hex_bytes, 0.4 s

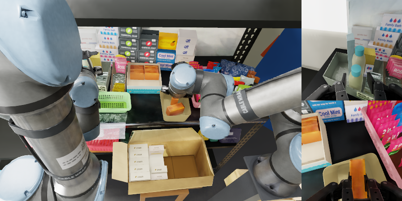R 153 666 571, 11 86 49, 98 0 -22, 25. L -244 552 587, -29 50 82, 94 0 33, 47. Camera 725, 4 78 62, 100 -6 0

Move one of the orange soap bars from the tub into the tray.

8E174E76384F800771FFF800800800800800800789
